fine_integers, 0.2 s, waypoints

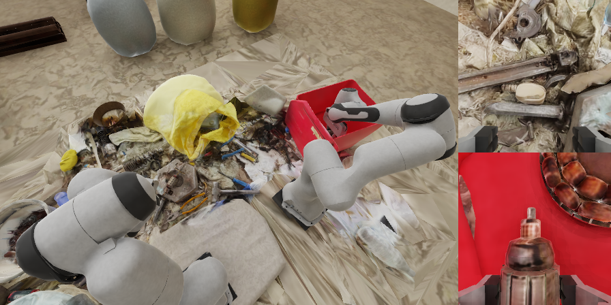R 139 -771 71, -29 17 -94, 80 -50 -34, 46. L 418 311 103, -3 -3 -100, 63 -78 0, 61. Camera 35 117 1051, 35 -27 -90, -61 -79 0
13943,-77100,7129,-24811,-13770,2549,4615,41850,31091,10287,29460,10455,-527,6107

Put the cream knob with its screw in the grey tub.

14289,-76998,5928,-24788,-13937,2720,49,42420,32255,7523,30379,8476,-175,6101
